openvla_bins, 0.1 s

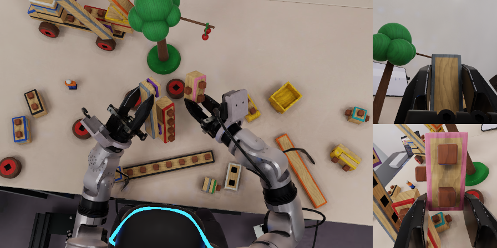R 17 -54 810, -65 -65 40, 72 -34 60, 31. L -87 -58 737, 53 -79 -30, 64 61 -47, 31. Camera 917, 0 -27 -96

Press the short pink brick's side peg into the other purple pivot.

125 127 127 131 126 128 0 128 128 128 128 128 128 0
